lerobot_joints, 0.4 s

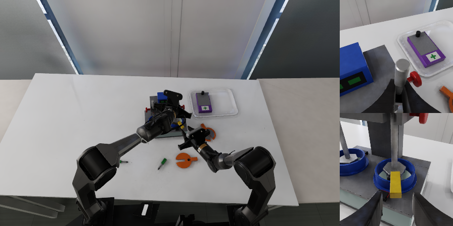R joints 37 107 -29 2 -55 1, 358 -61 100, 80 51 -30, 54 -84 -1, 34. L joints -46 105 -80 48 27 -65, 426 -10 211, 78 -24 -57, -31 -95 -2, 10. Camera -107 9 960, 55 1 -84, 4 -100 1
{"right_j1.pos": 37.2, "right_j2.pos": 106.7, "right_j3.pos": -29.1, "right_j4.pos": 1.6, "right_j5.pos": -55.3, "right_j6.pos": 0.9, "right_grip.pos": 34, "left_j1.pos": -45.5, "left_j2.pos": 104.8, "left_j3.pos": -80.4, "left_j4.pos": 47.9, "left_j5.pos": 27.2, "left_j6.pos": -65.4, "left_grip.pos": 10}

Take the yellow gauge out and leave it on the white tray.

{"right_j1.pos": 37.4, "right_j2.pos": 106.9, "right_j3.pos": -29.6, "right_j4.pos": 1.4, "right_j5.pos": -54.9, "right_j6.pos": 0.6, "right_grip.pos": 34, "left_j1.pos": -45.6, "left_j2.pos": 101.9, "left_j3.pos": -84.7, "left_j4.pos": 44.5, "left_j5.pos": 30.3, "left_j6.pos": -60.3, "left_grip.pos": 5}
